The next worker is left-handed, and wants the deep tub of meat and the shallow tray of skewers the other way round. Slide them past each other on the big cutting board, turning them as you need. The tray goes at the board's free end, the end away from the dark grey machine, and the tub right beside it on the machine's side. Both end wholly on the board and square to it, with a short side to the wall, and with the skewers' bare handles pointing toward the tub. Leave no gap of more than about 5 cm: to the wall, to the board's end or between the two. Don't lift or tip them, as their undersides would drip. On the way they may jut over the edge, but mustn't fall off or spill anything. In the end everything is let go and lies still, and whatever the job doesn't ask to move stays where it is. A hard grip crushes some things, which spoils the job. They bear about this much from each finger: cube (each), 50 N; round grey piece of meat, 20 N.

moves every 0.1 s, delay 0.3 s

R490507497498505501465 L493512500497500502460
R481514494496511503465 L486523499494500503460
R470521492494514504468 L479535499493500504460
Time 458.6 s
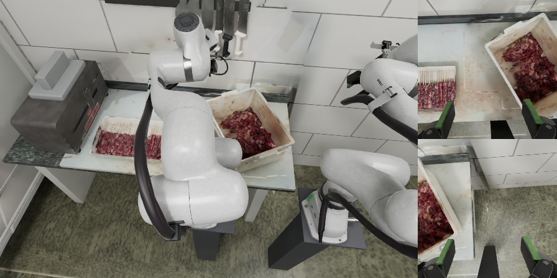C554 R642663438503589546599503488091e613618292 L485662454505589546600500490091e488617305

R464524489494514504479 L473541500493500505460
R463525488495514503489 L470544501494501505460
R474518490497510503500 L477531502496501504470
R474517489497510503500 L477531502496502504480
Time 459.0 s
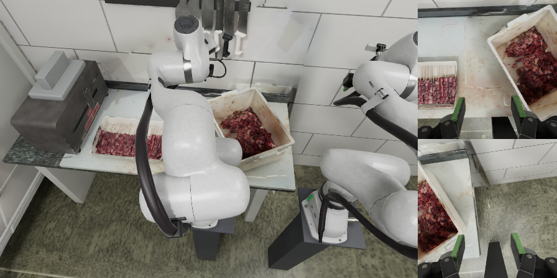C554 R636668437505591542598505478057e612618292 L481670453502591541600501491056e489615307

R471518488497511504500 L476532503496502504491
R464522487496512504500 L473538502495502504500
R471517489497509503500 L479530502496501503500
R470518489497509503500 L478532502496501503500
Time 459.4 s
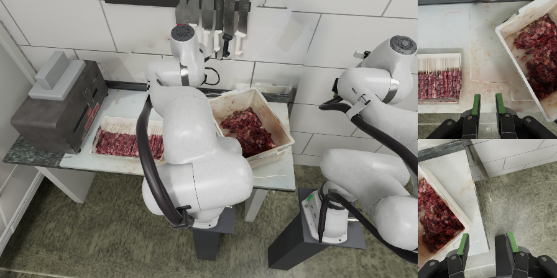C554 R628674435506593537595506468055e609619291 L475680453499593536600504491025e491611311

R469519488496511503500 L476533503496502504500
R464522487496512504500 L472539502495502505500
R472517490497509503500 L478530502496502504500
R471518490496509503500 L477532502496502504500
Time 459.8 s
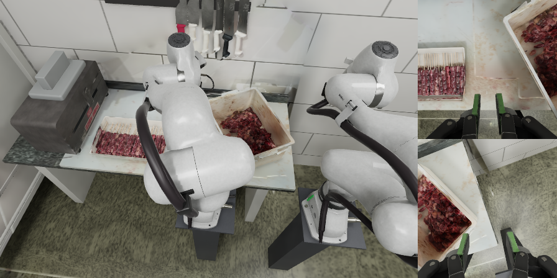C554 R619680432507594533591507459055e609620291 L469690453497595531599506491025e491606317

R469520489496511503500 L476534502496502504500
R463524488495512504500 L472540502495502504500
R471519491496509503500 L478531501496502503500
R470520491495509503500 L477533501495502503500
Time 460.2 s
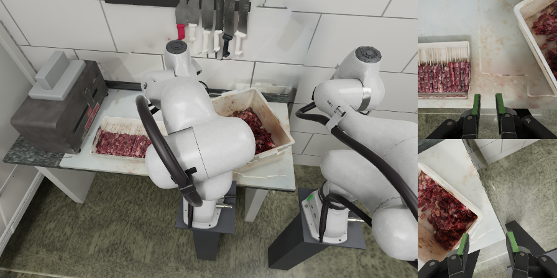C554 R611686430508595530587508451055e609620290 L464699453494596527599509491025e492601325

R468522491495511503500e495490510 L476535502495502504500
R463526490494512504500e494487512 L473540502495502505500
R471520492495509503500 L478532502496502504500
R471520492495510503500 L478535502495502503500
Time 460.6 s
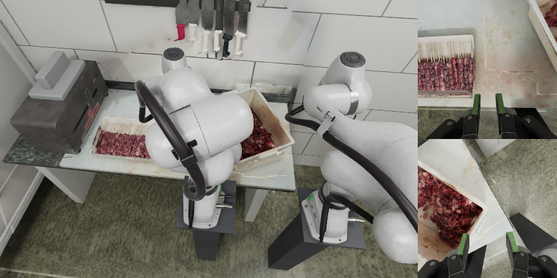C554 R603691427508596526581509443055e609619291 L458709452491597522599511490025e491596335

R467521493495511504500 L477536502495502503500
R461525492495512504500 L472540503494502504500
R468519495496509503500 L476530504495501504500
R467520496496509503500 L476533505495501504500
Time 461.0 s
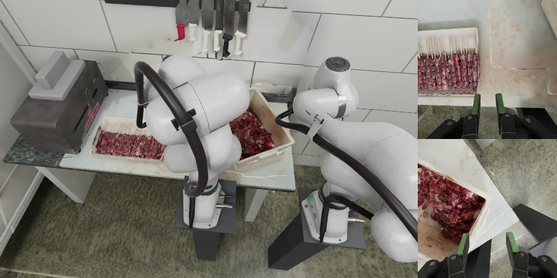C554 R596698424508597521575508434055e607617293 L453720451489598518599513489025e489592348

R465522496495510504500 L476536506495501504500
R460526495495512505500 L475541506494500505500
R467520497496509504500e490483522 L480533506495500504500
R467523496496509504500e489482524 L482536508495500503500
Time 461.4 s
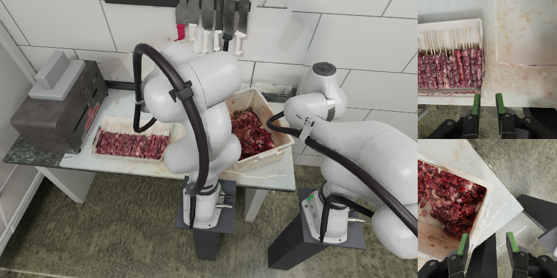C554 R588704422508598516568506427055e606614296 L447729451486598513598516487025e486590362

R466525496496510504500 L484540509495500503500
R465529496495512504500 L483544508495500504500
R472523499496510503500 L487536508496499503500
R477524501495510504500 L489536509496499503500
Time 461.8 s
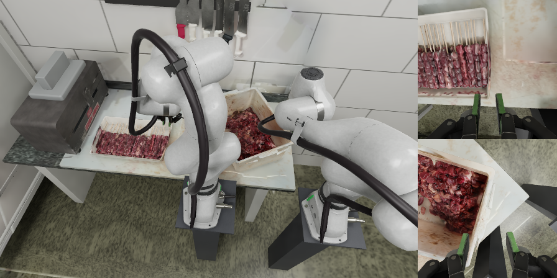C554 R579711419506599512562506422055e605610301 L442740450483598508597518486025e482591376

R481523503495510504500 L491533509497499503500
R483524503495510504500 L492530508497500503500
R484523502496509504500e484486531 L492527508498500503500
R485519502496508503500e485488527 L494523508498500503500
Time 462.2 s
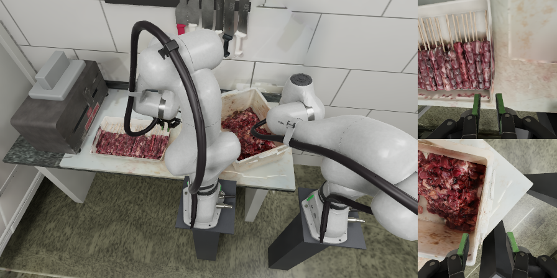C554 R574718417505600508555504416055e602606307 L440750450480598503597520485025e478594389

R487516503497508503500 L495519508498500503500
R489512504497508503500 L496515508498500503500
R490511504497508503500 L496513508498500503500
R491510504497508503500 L496511507498500503500
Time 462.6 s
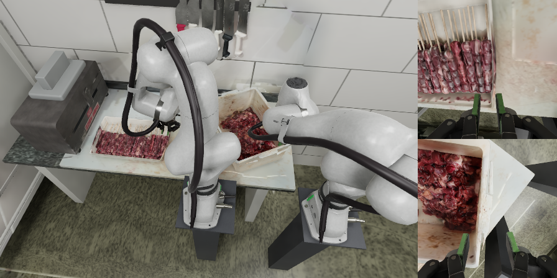C554 R571724417504600504549502413055e599603314 L439757450478598499596521484025e475598398

R491510504497508503500 L495511506498500503500
R491510503497508503500 L495511505498500503500
R491508503498507503500 L495508505498499503500
R492505504499505503500 L496505505
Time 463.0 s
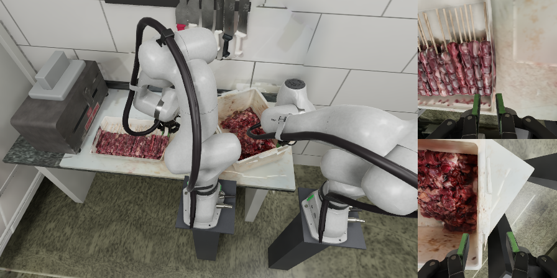C554 R571727417502600502543500410055e598601318 L439761451477597497596522483025e475600403

R492503504500503502500e494499507 L496502505
R493501504500503502500e494500504 L496500504
R494501504 L496499503
R495500505 L496498503
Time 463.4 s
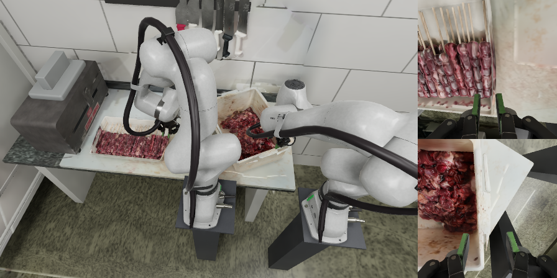C554 R570729416501600500540499408055e597600320 L439763451476597495596523484025e475602406

R496500504 L497499502
R497500503 L498499502
R498500501
hold
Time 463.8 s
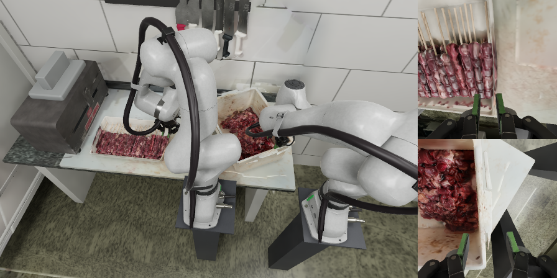C554 R569729417500600500538500408055e596600321 L438763452475597495596524484025e475602406

hold
hold
hold
hold
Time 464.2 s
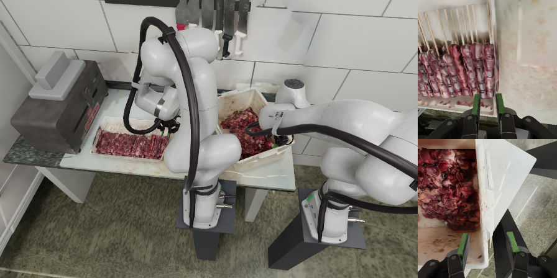C554 R568729418499600500538500407055e596600322 L438763452474597495596524484025e475602407

hold
Re510493508
Re521487517
Re531482525
R500502496e539479532
R501504495e541480535
R501505495e540483536
R501503497e539486534
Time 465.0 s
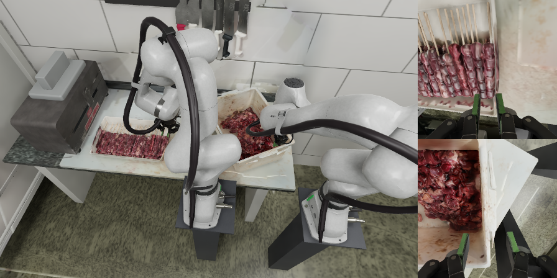C554 R568728419500600501538501407055e602597326 L438763452474597495596524484025e475602407

Re538489532
hold
R499497502
R500497502
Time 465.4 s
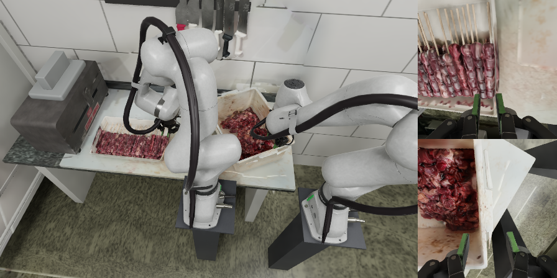C554 R569730417500600499538499407055e612592336 L438763452474597495596524484025e475602407

R501497503
R502497502
R502498502
R502498501
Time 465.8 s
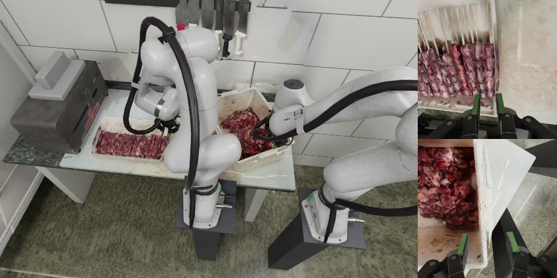C554 R568730417499600499538499407055e617591340 L438763452474597495596524484025e475602407

R501498500
hold
hold
hold
